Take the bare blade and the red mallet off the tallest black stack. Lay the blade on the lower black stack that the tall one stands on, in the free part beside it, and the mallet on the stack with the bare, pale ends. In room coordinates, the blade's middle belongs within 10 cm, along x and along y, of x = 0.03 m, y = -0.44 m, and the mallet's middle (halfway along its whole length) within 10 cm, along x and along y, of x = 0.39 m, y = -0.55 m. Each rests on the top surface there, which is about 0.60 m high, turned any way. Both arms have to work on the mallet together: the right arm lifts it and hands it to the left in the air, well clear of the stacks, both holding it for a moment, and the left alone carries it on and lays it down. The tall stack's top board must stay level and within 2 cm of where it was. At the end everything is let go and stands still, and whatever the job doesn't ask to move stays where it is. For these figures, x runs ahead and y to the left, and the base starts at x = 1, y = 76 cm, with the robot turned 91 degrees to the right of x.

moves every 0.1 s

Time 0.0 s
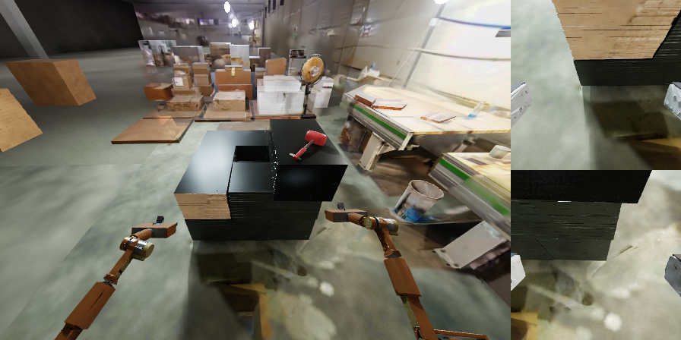C538 R603687404499568573600499502084e608651267 L382696390500566575600501499084e378652251 E500538

R496500499e498500500 B500500498
R486501496498499499500e495500500 L504502499
R472500493497499498500e489501502 L504502499
R460498491497499497500e484501502 L502501499
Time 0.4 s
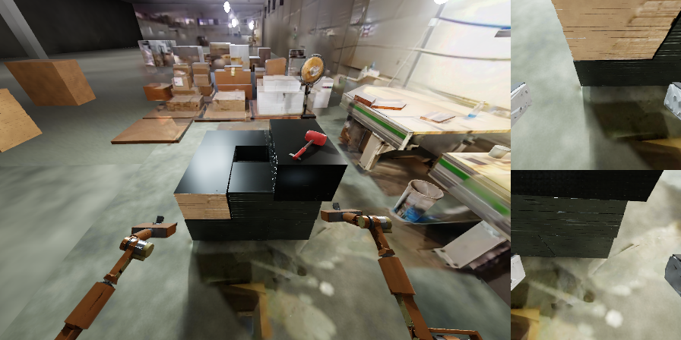C538 R594687402501570572600496503084e604651268 L382696390500565576600501499084e378652251 E500538

R451494488496499496500e479501503 L502501500
R446488485497500494500e474500504 L502501500
R443480484499502493500e471499503 L502501499
R444471483501504494500e469498504 L502501499
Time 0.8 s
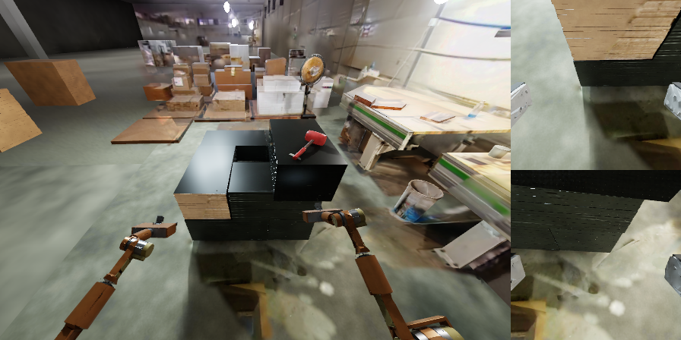C538 R571680397509571569599488500084e593650270 L382696390500565576600501499084e378652251 E500538

R445461481504505494500e467497503 L502501499
R448454479507507494500e467496502 L502501499
R453446478510509496500e467495502 L503501500
R459440475512510498500e469494502 L502501500
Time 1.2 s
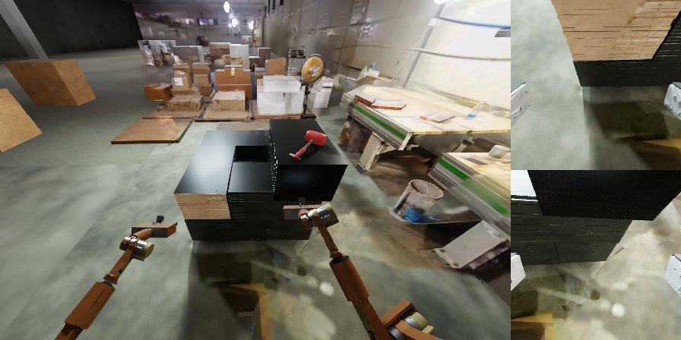C538 R550658388523561576597482485084e578648271 L382695390500565576600501499084e378652251 E500538

R463436473514511500500e471493501
R469437472515511502500e473493500
R475442471515510503500e477494499
R480450472514509505500e481494499
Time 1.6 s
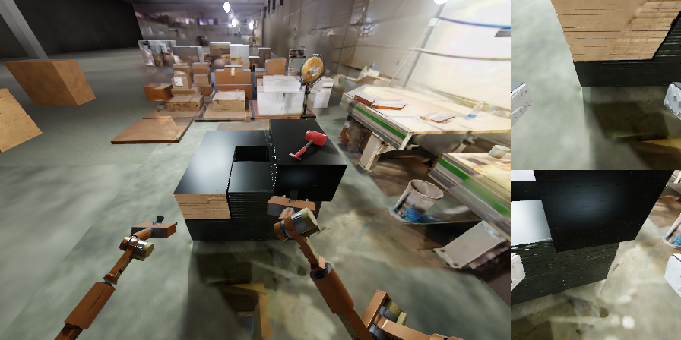C538 R537631376534544583594491466084e567645272 L382695390500565576600501499084e378652251 E500538

R485459475512507505500e485495499
R491470481509505503500e489497499
R496484489505503502500e495498499
R498496495e499500499
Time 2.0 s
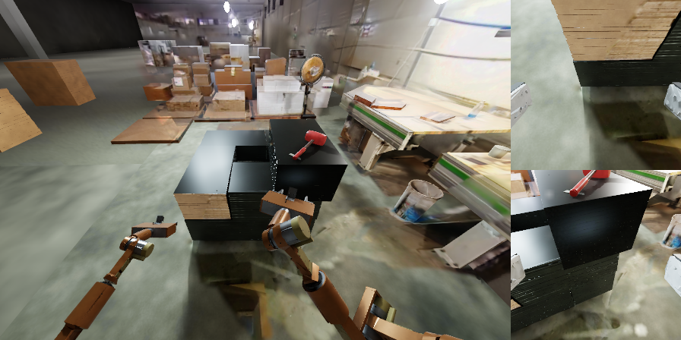C538 R533619369538536585591500459084e562644272 L382695390500565576600501499084e378652251 E500538

R500502499
R501503499
R501503499
R500503500
R500502500
R501503499
R501503499
R501503499
R500503499
R500502500
R501501500
R501502500
R500502500
hold
L503498503500500499500e500500503
R501502499 L513490510500500496500e499499510
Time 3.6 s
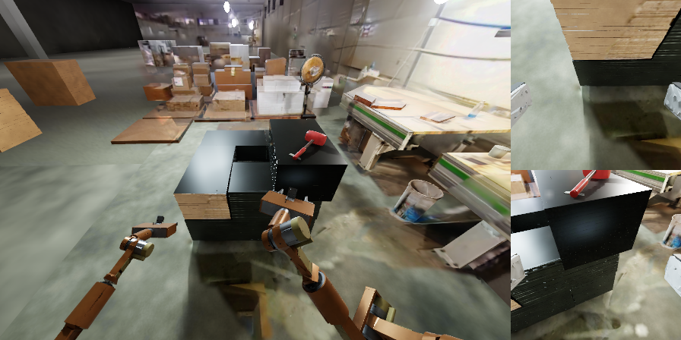C538 R533619369538536585591501459084e562644272 L383695390501566575600499499084e378652252 E500538

R501502499 L526480518501500492500e499499519
L539468528501500489500e499497530
L551458533500501486500e499495540
L561448535500502484500e499492548
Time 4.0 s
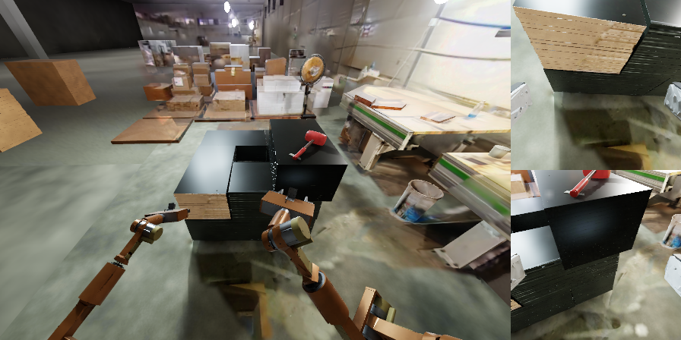C538 R533619369538536585591500459084e562644272 L402681402514564575598480499084e378650266 E500538

L570439533499503482500e500488554
L578432527497505482500e501482560
L580425520495505483500e501476565
L581423510493506485500e502470567
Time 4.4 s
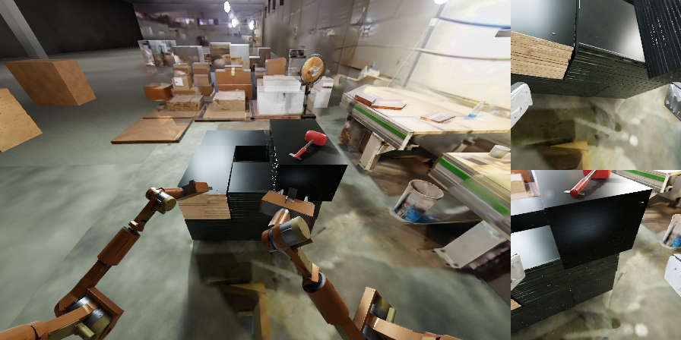C538 R533619369538536585591500459084e562644272 L436652411536563569589454496084e378642292 E500538

L578424498491507488500e502463568
L570428487490507491500e502456566
L561431479489506495500e503449564
L549439471488504500500e504443561
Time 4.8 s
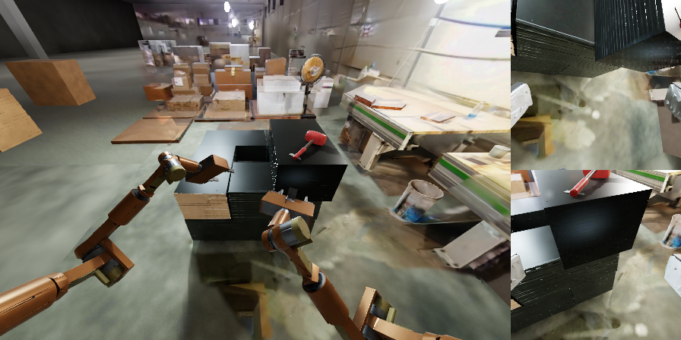C538 R533619369538536585591500459084e562644271 L465623404549569553582443498084e379623319 E500538

L536446466488502504500e505438555
L523453463488500508500e505434550
L507460464490497512500e504431544
L495463467492495514500e503430536
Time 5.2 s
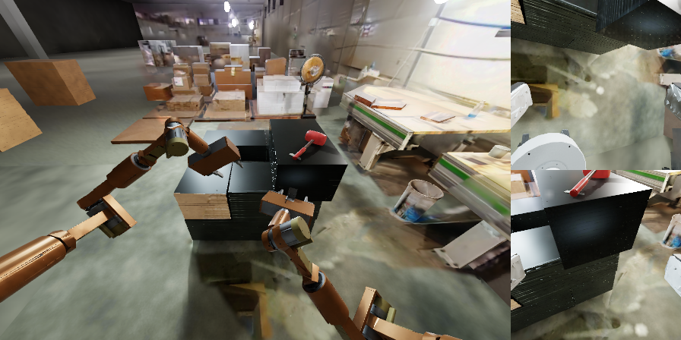C538 R533619369538536585591500459084e562644271 L472605387538584540589455510084e381596339 E500538

L483468471494492516500e502431529
L474470474496489516500e501434522
L468472478498488516500e500438516
L464472483499487516500e500442511
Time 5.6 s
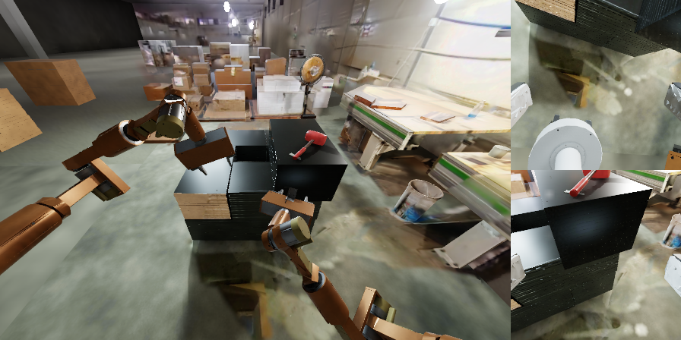C538 R533619369538536585591500459084e562644271 L461594376509592538594479528084e381569348 E500538

L464472486501487515500e499447507
L466473489502488513500e498453503
L470477491503489511500e498461501
L474480493503490509500e498470500
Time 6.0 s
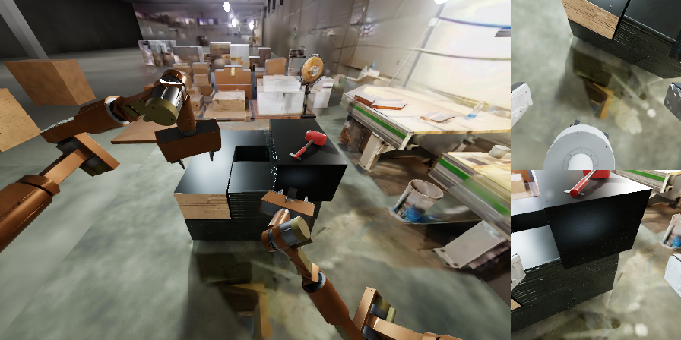C538 R533619369538536585591500459084e562644271 L447584371485591540589495544084e380550349 E500538

L481485495502493506500e499479499
L490491497501497503500e499488499
L496497499e500495500
hold
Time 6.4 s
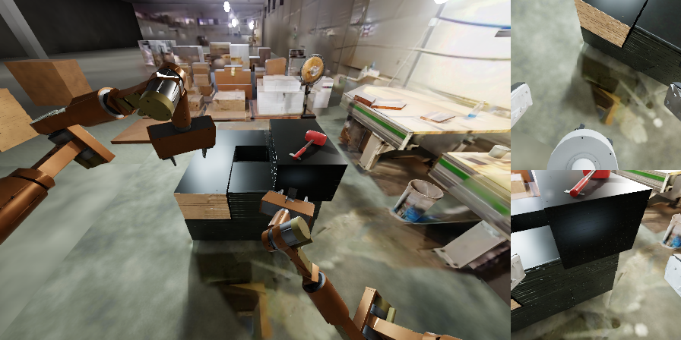C538 R533619369538536585591500459084e562644272 L443581370479589540588499548084e380545349 E500538

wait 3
B505501498
B510502497
B515502496
B518503495
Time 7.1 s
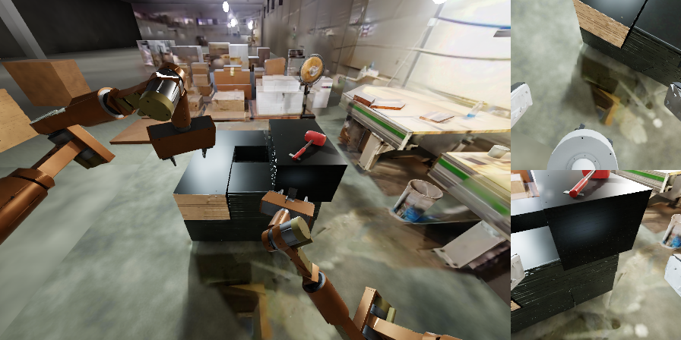C538 R533619369538536585591500459084e562644272 L443581371479589540588499548084e380545350 E500538

B519503495
B519504495
B519504495
B519504495
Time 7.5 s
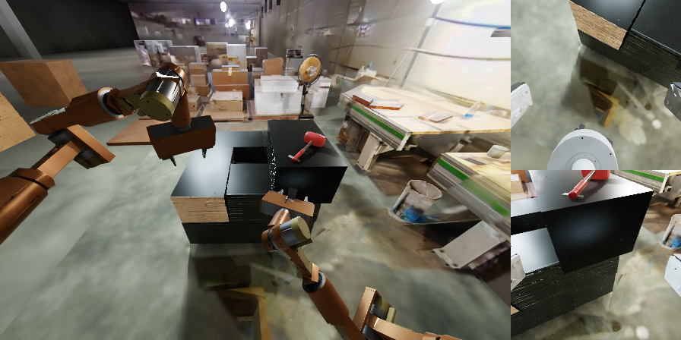C538 R538620366539536585591500458084e565645269 L447581369480589541588499547084e384546349 E500538

B518504495
B518504495
B518504494
B519503494
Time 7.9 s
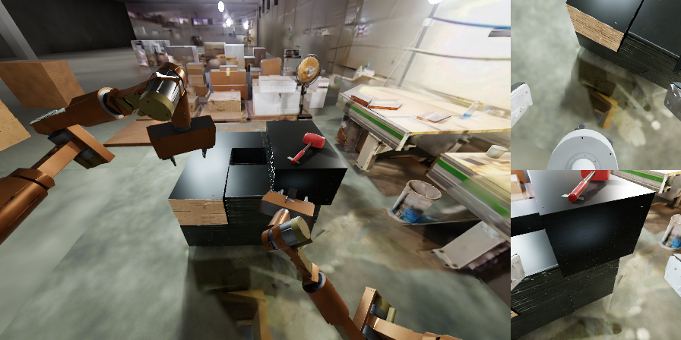C537 R538617366538536585591500459084e566642269 L447578368479589540588499548084e384543348 E500538

B519503494
B519503495
B519504495
B519504495
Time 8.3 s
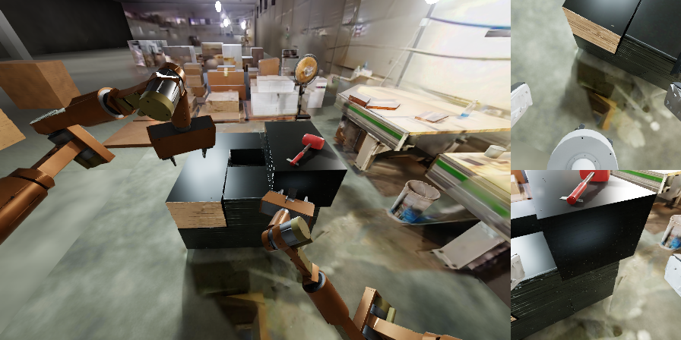C538 R537620367538536585591500459084e566645269 L446582368479589540587499549084e383546347 E500538

B519504495
B519504495
B519504494
B519504494
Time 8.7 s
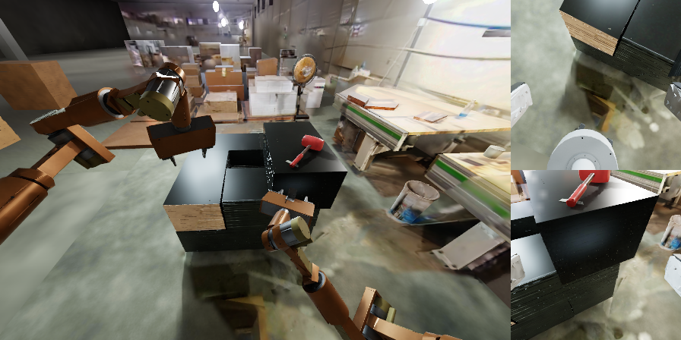C537 R543618368538536585591500459084e571643270 L452580370479589540588499548084e389544349 E500538

B519504494
B519504495
B518504495
B518504495
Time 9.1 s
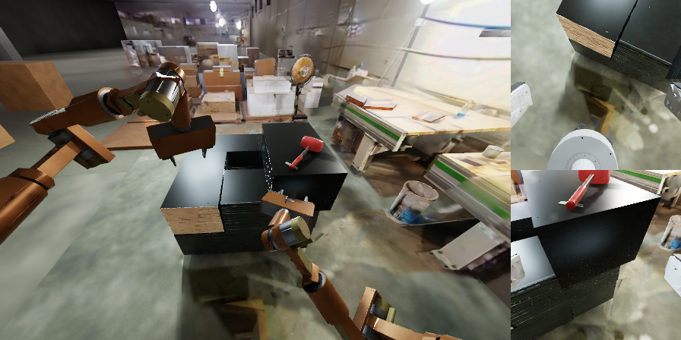C537 R537618368539536585591500458084e565642271 L446579370479589540588499548084e383543350 E500538

B518504495
B519503494
B519503494
B519503495
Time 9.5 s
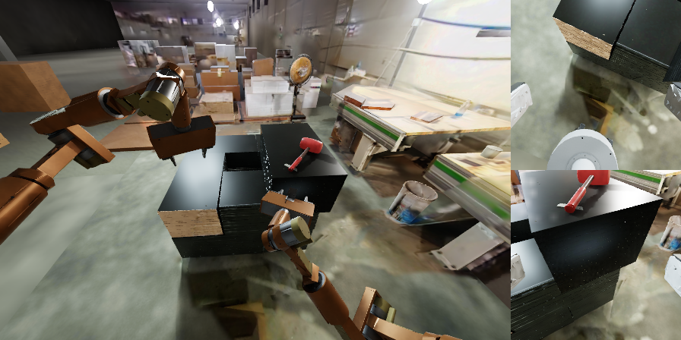C538 R536623368539536585591500458084e564648270 L446585370480589540588499547084e382549350 E500538

B519504495
B519504495
B519504494
B518504494
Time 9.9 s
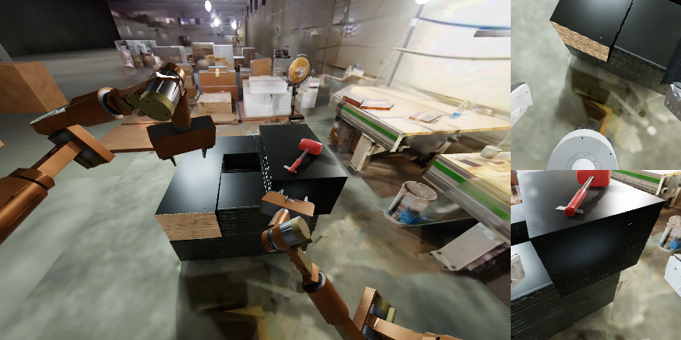C538 R537618367538536585591500460084e567643270 L447580368479589540587499549084e384544347 E500538

B518504495
B518504495
B519504495
B519504494
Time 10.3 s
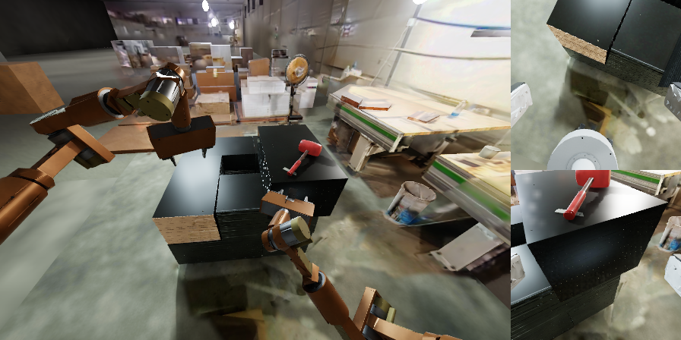C537 R538618367539536585591500459084e567643270 L448579369479589540588499548084e385544349 E500538

B519504494
B519504494
B519504495
B519504495
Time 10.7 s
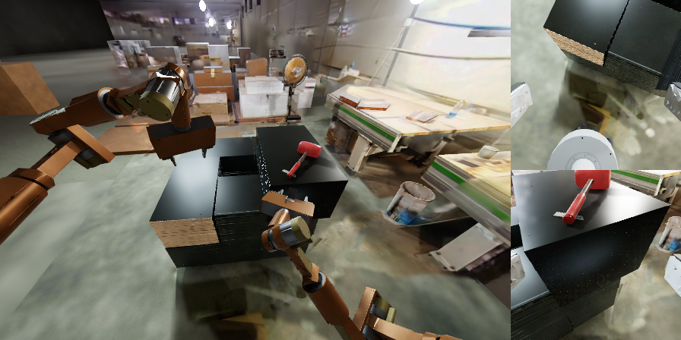C538 R535621366537536585592500460084e565646269 L444582367479589540587499549084e381547346 E500538

B519504495
B518504495
B518503495
B518503495
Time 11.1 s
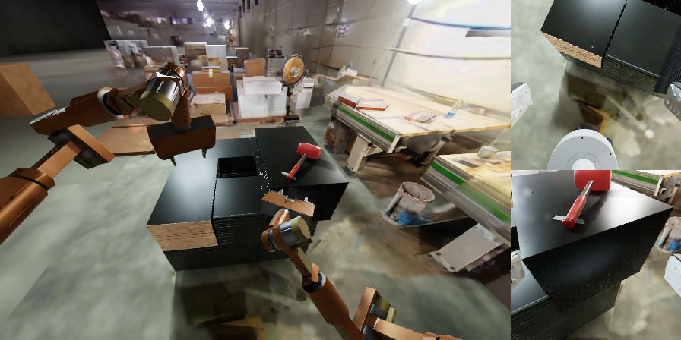C536 R538613371540536584590500457084e565637273 L447574374480589541589499546084e384538355 E500538

B519503494
B519504494
B519504494
B519504495
